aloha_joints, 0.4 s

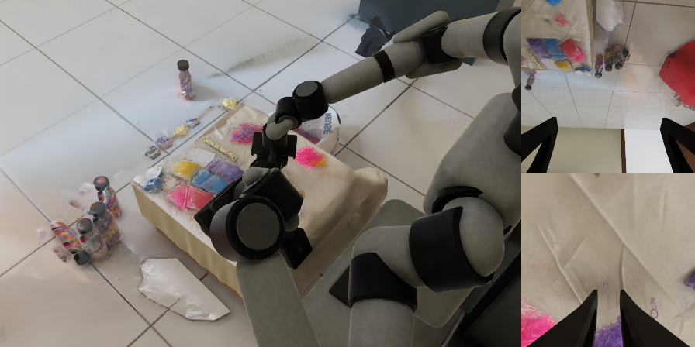R joints -49 31 -72 -93 -29 21 -69, 434 -60 19, 0 1 -100, 83 55 0, 19. L joints 47 78 109 -140 23 -68 -92, 280 251 330, 56 -2 -83, 0 100 -2, 89. Camera -17 535 921, 40 -48 -78, -77 -64 0
[0.818, 1.356, 1.904, -2.439, 0.398, -1.182, -1.611, 0.99, -0.856, 0.539, -1.250, -1.631, -0.503, 0.364, -1.210, 0.21]

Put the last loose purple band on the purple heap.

[0.818, 1.356, 1.904, -2.439, 0.398, -1.182, -1.611, 0.99, -0.853, 0.537, -1.256, -1.633, -0.504, 0.374, -1.207, 0.24]
